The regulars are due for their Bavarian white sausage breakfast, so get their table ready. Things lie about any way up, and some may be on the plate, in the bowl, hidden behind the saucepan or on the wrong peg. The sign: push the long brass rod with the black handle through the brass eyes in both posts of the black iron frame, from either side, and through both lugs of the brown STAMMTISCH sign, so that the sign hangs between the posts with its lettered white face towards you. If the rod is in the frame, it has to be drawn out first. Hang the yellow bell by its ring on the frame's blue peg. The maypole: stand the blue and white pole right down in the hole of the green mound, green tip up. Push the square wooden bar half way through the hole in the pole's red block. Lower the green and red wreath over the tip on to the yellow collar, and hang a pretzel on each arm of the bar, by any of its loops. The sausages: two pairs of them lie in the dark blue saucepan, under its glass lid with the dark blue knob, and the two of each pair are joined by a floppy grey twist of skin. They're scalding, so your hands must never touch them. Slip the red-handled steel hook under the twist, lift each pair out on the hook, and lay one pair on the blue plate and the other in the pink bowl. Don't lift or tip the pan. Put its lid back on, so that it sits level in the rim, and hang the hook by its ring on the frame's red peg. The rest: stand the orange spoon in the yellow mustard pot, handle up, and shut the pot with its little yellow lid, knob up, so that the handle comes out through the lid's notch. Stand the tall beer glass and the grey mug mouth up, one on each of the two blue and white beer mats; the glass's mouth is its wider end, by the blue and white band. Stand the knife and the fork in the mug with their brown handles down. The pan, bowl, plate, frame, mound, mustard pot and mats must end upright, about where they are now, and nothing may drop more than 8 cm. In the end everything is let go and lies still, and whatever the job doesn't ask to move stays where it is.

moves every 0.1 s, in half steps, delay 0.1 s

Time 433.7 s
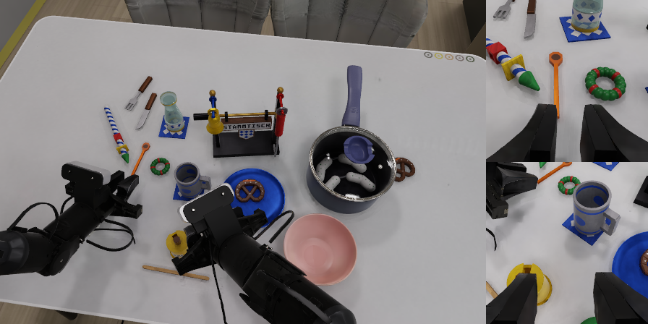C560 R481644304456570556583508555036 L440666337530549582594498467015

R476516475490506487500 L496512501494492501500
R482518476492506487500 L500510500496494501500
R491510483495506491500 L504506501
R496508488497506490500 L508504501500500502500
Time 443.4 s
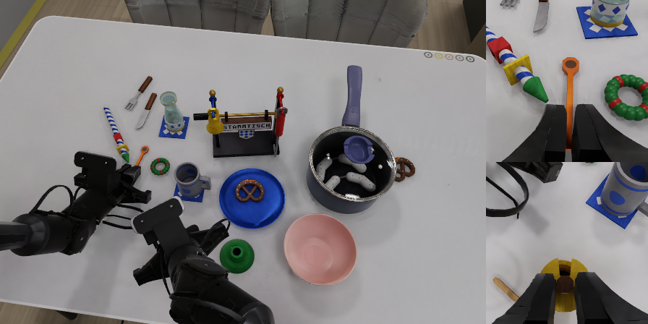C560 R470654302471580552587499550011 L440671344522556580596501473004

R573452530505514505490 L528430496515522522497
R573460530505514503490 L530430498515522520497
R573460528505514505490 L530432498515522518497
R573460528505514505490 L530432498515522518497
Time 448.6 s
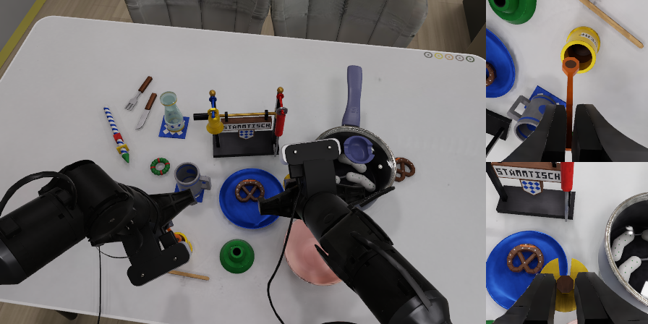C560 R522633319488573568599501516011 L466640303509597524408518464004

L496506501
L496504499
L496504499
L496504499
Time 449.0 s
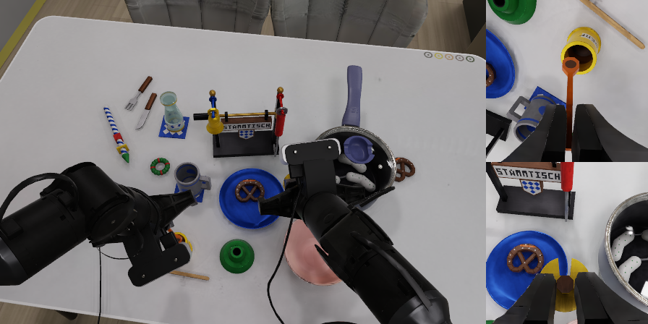C560 R522633319488573568599501516011 L466640303509597524409518464004

L496502501
L496502499
hold
hold
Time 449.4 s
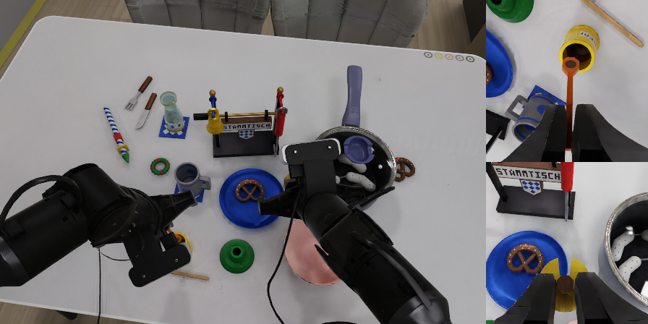C560 R522633319488573568599501516011 L466641303508597525408517464004

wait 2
L496504503
L493510505500498500497
L494530503
L500544502
L503546504
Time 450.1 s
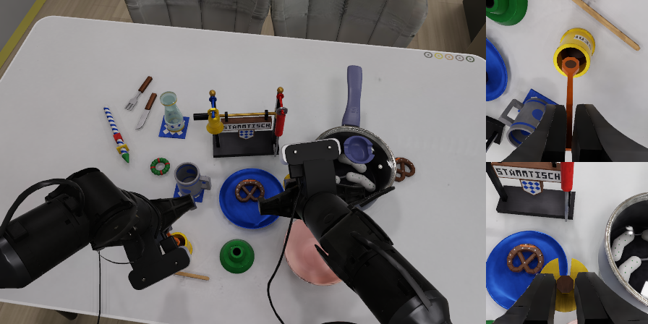C560 R522633319488573568599501516011 L465644302507597524408516463004

L503540506
L505532505
L505526505
L505520503
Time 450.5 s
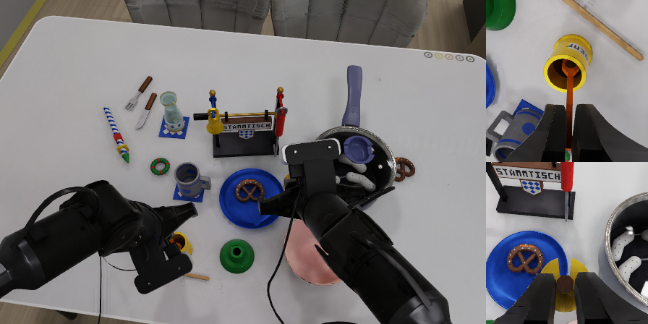C560 R522633319488573568599501516011 L465650302507597524409516463004

L505518503
L505516503
L505516503
L505516503
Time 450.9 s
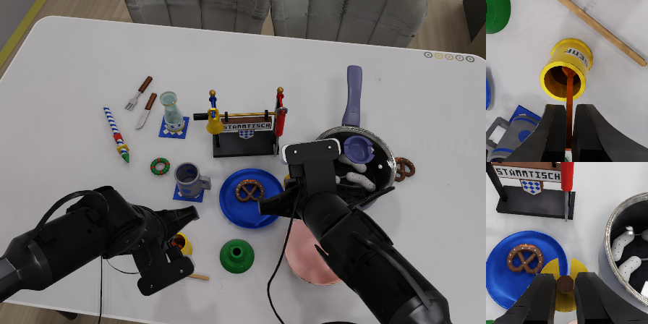C560 R522633319488573568599501516011 L465654302507597524409516463004

L505512503
L505506503
L503502504
L503500504
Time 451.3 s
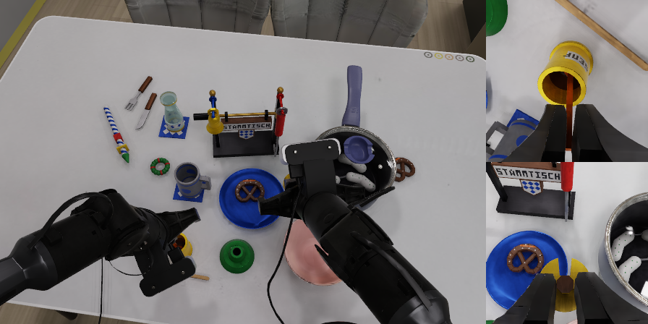C560 R522633319488573568599501516011 L465655302507597524409516463004

L503500504
hold
hold
hold
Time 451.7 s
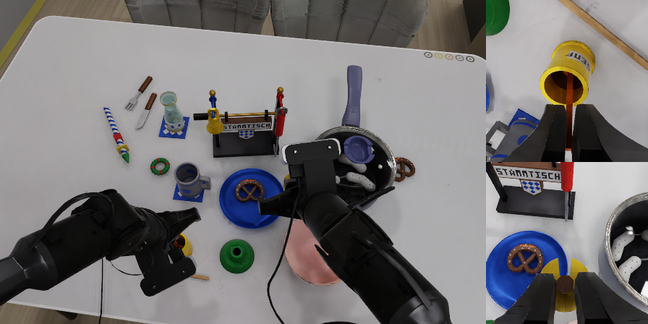C560 R522633319488573568599501516011 L466655303507597525409516463004

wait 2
L500500500500500500514
L500500500500500500512
L500500500500500500507
hold
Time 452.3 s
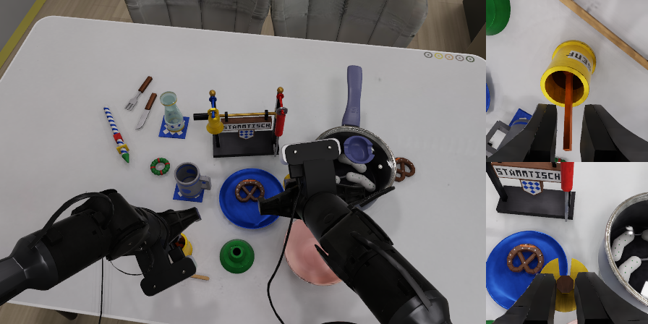C560 R522633319488573568599501516011 L466655303508597525409517463015

L499484496
L497468492
L496446488
L498426486
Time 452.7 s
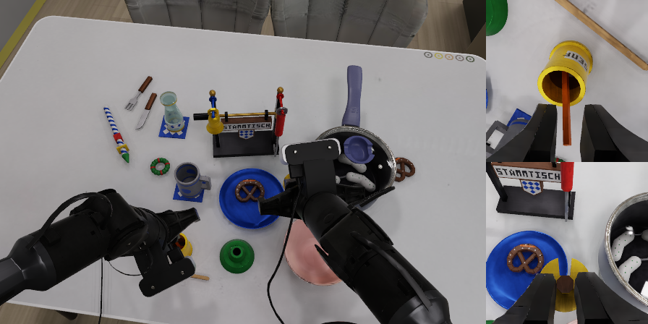C560 R522633319488573568599501516011 L465654302507597524409516462015

L502438498503496495500
L503458510505492493500
L504470526508482489500
L504470540510474486500
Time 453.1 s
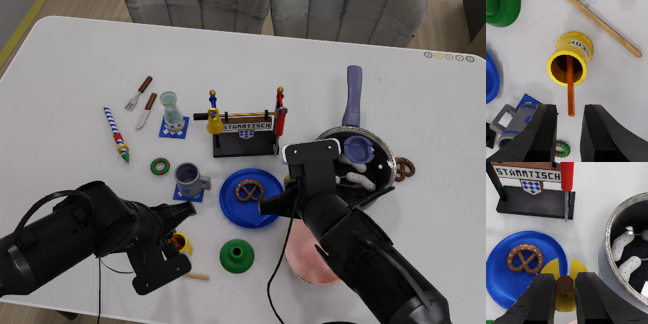C560 R522633319488573568599501516011 L465647302507596526410517461015

L504468554515466482500
L503470562519462479500
L502480566519458477500
L502484566521458477500
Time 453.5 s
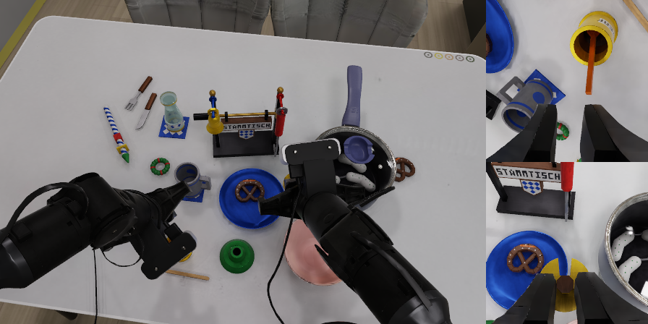C560 R522633319488573568599501516011 L465644308510594533420527447015

L502488568521458475500
L502490568521460475500
L498496567520460473507
L494500566520460471507
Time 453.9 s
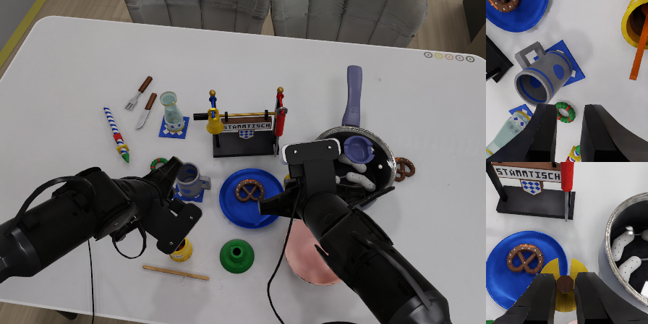C560 R522633319488573568599501516011 L465645318511589544438541433017

L490500566522462470509
L488500567522462469506
L483498565521464467508
L479496566519464467505
